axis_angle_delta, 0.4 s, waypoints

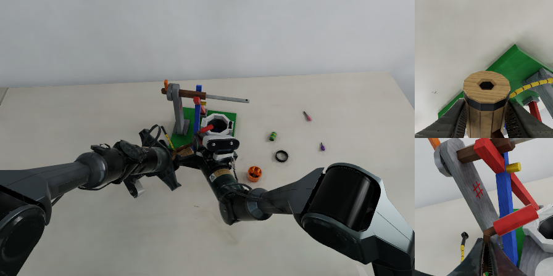R 401 32 118, 92 35 -19, 25 -88 -40, 5. L 368 100 82, 48 -35 -81, 83 48 29, 35. Camera -2 27 714, 56 -3 -83, -5 -100 0

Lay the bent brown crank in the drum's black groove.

right position: 0.0 0.1 -0.2; rotation: -0.72 0.65 0.23 0.2; gripper: 2.0
left position: -0.1 0.0 -0.2; rotation: 0.80 0.00 0.60 0.4; gripper: 2.4
